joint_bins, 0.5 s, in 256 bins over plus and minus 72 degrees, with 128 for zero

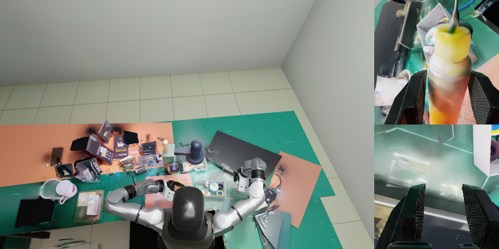R joints -92 -72 90 44 -34 -91 33, 245 -264 109, -11 9 -99, 14 99 7, 30. L joints -93 98 -114 -38 -22 -25 -16, 168 40 152, 10 -87 -49, -77 24 -59, 34. Camera -91 17 1199, 53 2 -85, 7 -100 2

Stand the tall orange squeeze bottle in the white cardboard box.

128 128 128 128 128 128 128 92 154 109 146 120 106 150 157 70
